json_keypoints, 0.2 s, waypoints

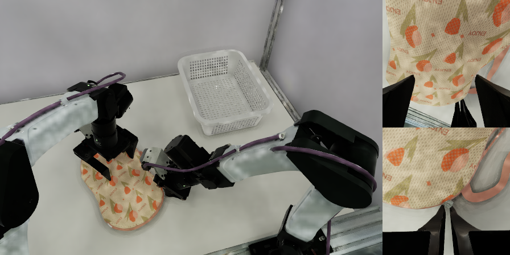R 226 -35 25, 32 60 -73, 87 -49 -2, 10. L 314 86 84, 8 17 -98, 67 -74 -7, 85. Camera -122 -15 724, 62 -16 -77, -26 -97 0
{"right": {"points": [187.6, -106.9, 113.1, 212.9, -27.4, 25.6, 239.0, -42.0, 25.0]}, "left": {"points": [303.4, 66.4, 202.2, 348.6, 47.7, 80.8, 278.6, 125.1, 87.9]}}

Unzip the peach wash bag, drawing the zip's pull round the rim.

{"right": {"points": [152.8, -83.7, 112.5, 204.1, -19.6, 24.4, 218.1, -33.9, 24.4]}, "left": {"points": [303.0, 74.9, 216.3, 351.8, 49.2, 97.6, 284.4, 129.2, 98.7]}}
